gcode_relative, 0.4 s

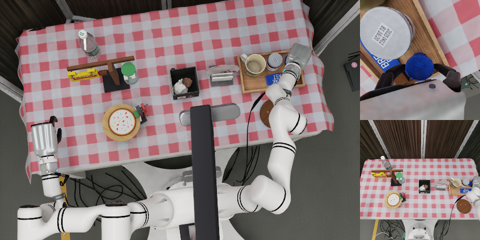R 518 -492 50, 0 1 -100, 86 -51 0, 51, tips 2 65 131, 4 135 138, -8 89 82, -26 88 79, -46 93 78. L 352 436 215, 52 -25 -81, 85 9 52, 24, tips -3 71 131, -1 119 138, 9 85 83, 27 86 78, 45 93 75. Camera 37 37 1814, 17 -2 -99, -14 -99 0

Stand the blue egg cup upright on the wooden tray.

T1 G91 G1 X0.8 Y0.1 Z-1.8 A-0.1 B-0.1 C0.0 S1.6
T2 G91 G1 X0.0 Y0.0 Z0.0 A0.0 B0.0 C0.0 S29.8
